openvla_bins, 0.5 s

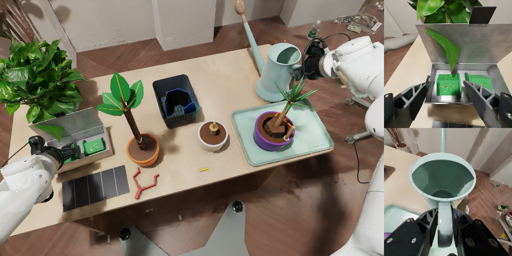R 377 -201 858, -24 -10 96, 86 -49 16, 18. L -445 79 787, -25 -18 95, 93 -33 18, 66. Camera 817, 0 -49 -87

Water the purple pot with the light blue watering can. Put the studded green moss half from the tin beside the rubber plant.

128 128 128 128 128 128 0 124 134 157 127 127 125 252
